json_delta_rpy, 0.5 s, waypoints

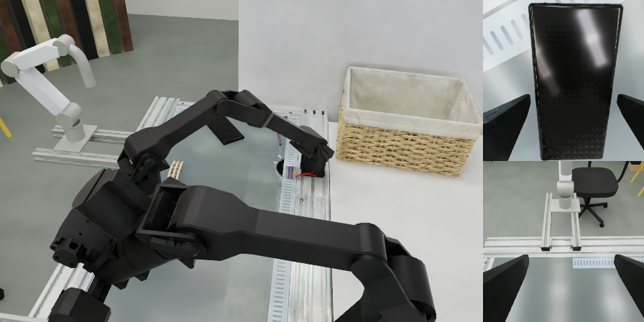R -354 -302 275, -77 0 -64, 1 100 0, 86. L -370 15 16, -4 5 -100, 43 90 3, 86. Camera -80 -596 774, -11 76 -65, 99 14 1

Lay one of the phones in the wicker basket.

{"left": {"position": {"x": -0.2, "y": -0.4, "z": -4.0}, "rotation": {"roll": -0.1, "pitch": 0.7, "yaw": 0.0}, "grip": 0.36}}
